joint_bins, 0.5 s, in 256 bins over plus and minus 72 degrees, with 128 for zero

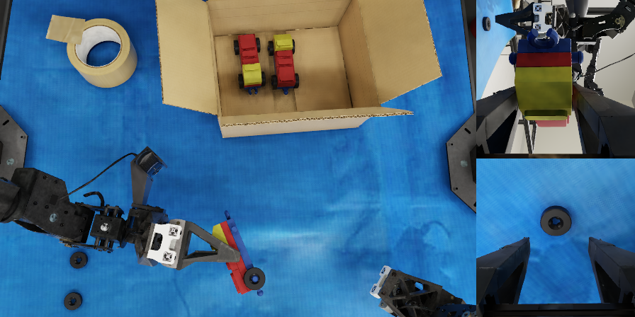R joints 47 3 36 0 52 -11, -223 -264 47, 1 -2 -100, 54 84 -1, 42. L joints -24 15 47 -18 -62 -82, -148 16 146, -16 -99 -3, -2 -3 100, 31. Camera -135 11 681, 21 -2 -98, 1 -100 2

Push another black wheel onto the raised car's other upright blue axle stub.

128 130 128 128 125 128 195 128 128 128 128 128 128 68
